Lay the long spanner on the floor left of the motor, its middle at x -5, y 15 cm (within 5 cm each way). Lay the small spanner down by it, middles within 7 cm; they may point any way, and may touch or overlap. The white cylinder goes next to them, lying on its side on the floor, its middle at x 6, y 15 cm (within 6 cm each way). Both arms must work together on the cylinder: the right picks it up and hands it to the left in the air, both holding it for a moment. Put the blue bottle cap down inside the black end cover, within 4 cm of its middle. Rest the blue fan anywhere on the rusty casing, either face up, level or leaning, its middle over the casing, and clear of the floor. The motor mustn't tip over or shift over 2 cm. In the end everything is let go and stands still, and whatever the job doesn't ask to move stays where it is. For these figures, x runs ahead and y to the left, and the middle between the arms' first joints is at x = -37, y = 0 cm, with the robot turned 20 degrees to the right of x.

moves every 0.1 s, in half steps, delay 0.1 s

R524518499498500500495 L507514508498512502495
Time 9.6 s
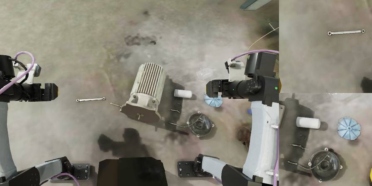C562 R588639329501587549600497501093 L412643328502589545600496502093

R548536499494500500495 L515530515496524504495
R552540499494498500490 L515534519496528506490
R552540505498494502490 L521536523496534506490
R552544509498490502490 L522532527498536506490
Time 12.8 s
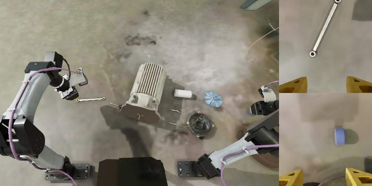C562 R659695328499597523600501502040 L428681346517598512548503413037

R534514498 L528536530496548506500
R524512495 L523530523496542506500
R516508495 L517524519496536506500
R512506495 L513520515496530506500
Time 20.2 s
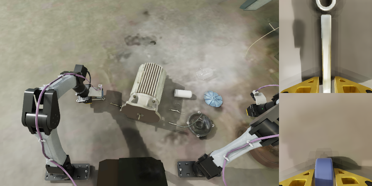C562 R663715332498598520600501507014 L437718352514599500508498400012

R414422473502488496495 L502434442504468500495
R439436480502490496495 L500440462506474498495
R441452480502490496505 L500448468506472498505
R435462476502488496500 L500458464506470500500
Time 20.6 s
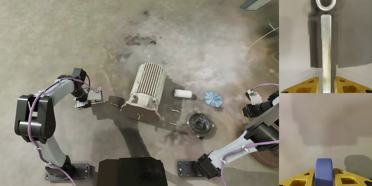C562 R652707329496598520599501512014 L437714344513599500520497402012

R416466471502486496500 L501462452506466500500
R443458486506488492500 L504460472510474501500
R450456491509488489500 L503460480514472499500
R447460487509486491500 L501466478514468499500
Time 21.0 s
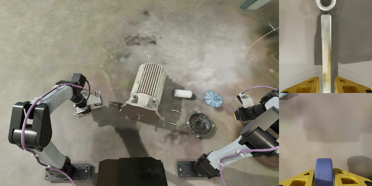C562 R639706324493598517599504516014 L438713335513599498533494406012

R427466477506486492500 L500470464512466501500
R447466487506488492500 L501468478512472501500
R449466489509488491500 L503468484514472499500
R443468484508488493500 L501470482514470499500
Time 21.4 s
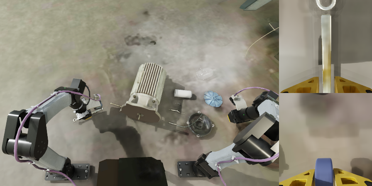C562 R628704321492598518597504522014 L438713328512599499545494411012

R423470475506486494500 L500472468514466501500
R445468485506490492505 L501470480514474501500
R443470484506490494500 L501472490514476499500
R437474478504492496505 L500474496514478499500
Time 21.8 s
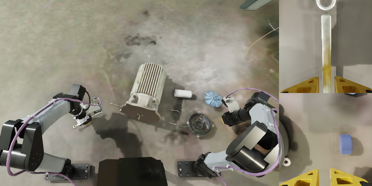C562 R618702318493598519596502529006 L438712321511599501556495418012

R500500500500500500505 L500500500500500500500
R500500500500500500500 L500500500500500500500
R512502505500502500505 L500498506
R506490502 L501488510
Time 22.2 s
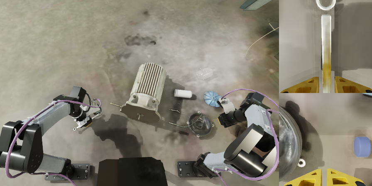C562 R613703317490598517595504532000 L438714319511599500560493420012

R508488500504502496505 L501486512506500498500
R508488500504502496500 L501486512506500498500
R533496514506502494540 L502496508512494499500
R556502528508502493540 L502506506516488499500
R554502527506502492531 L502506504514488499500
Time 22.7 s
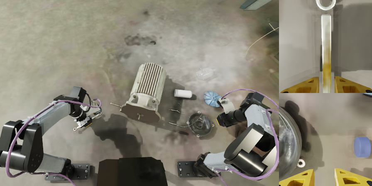C562 R614703317490598517595504531028 L438715319511599500561493421012

R560508534509500491509 L501498510516488499500
R556510534509500489505 L503490522520490499500
R554512531509500489500 L503490520520490499500
R548514527509500491500 L501490516518490499500
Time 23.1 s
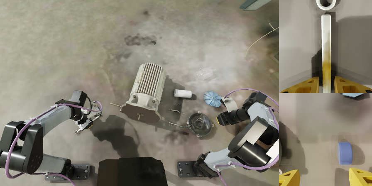C562 R620707321492598519595502530047 L438718317511599502564495424012

R541512525509498491500 L501492514518490499500
R537510520507498490500 L499492514516492499500
R531510518506498492500 L497492512514492501500
R525508514504498492500 L497490512512494501500
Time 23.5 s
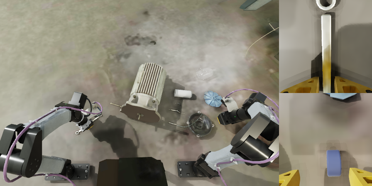C562 R623711323493598520596501530048 L439718317512599506566497425012

R523506511504498494500 L497490512510496501500
R519508509504498494500 L497490512510496501500
R518510505 L497490512510498501500
R514512503 L497490510508498500500
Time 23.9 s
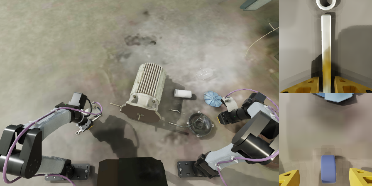C562 R624712324494598521595499530048 L439718317511599508568498426012

R512514501 L499490510506500500500
R508514496 L500492508
R508510496 L500494506
R506508494 L502494504
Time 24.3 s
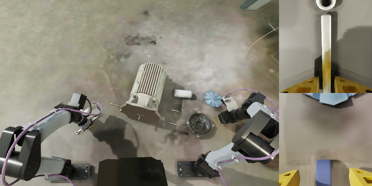C562 R625713325495597522595498530048 L438718318511599510568500427012

R506506496 L502496504
R506506494 L500496504
R506506494 L502496502
R506506494 L502498502
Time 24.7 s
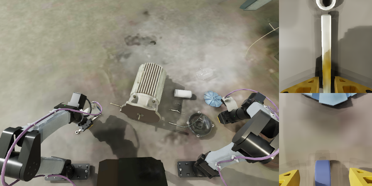C562 R625713325495597522595498530048 L438718318511599510568500427012

R504504496 L502498502
L500498502
hold
hold
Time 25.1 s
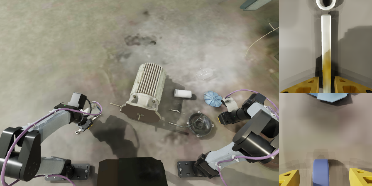C562 R625714324495597522595498531048 L438718318511599510568500427012

hold
hold
R498506498498502500495 L502498502502500500514
R494512496498502500495 L502498504502500500514
R494512496498502500490 L500476502500500500510
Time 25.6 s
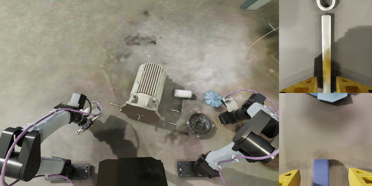C562 R625714324495597522595498531045 L438717318511599511568501427020

R496508498498500500490 L500456502
R500502504500500498490 L511456515500514492500
R502500504500500498490 L521472517499528486500
R500498504500502498490 L531494516493542480500
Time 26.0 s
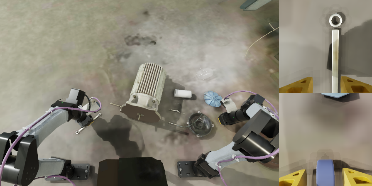C562 R625716324495597522595498531031 L440710323513598517566504425025

R500498502500502498490 L535504516491548475500
R494470498500500498490 L537510518490550473500
R490440495498500500490 L539510516492550471500
R490430495500500498491 L534510506491542475500
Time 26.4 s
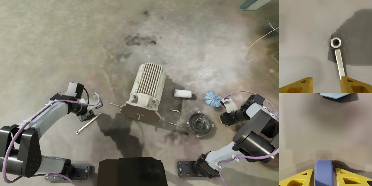C562 R625715323495598522595499531016 L444707330525596515550501413025

R475412490500498498493 L532512502491538477500
R457408485502496496493 L532512500489536477500
R439406478500494498495 L532512504489536477500
R451428481498496500505 L524514497489528481500
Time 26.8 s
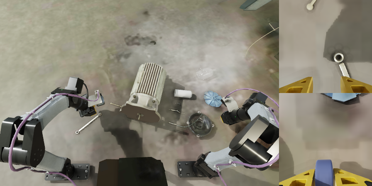C562 R620704322495597523594497533014 L448706335536593512531500405025

R442448470496496502500 L524514495487528481500
R430460462494496502500 L524512495487530479500
R415456457494494502500 L528512502487532477500
R434462462 L522514493487524481500
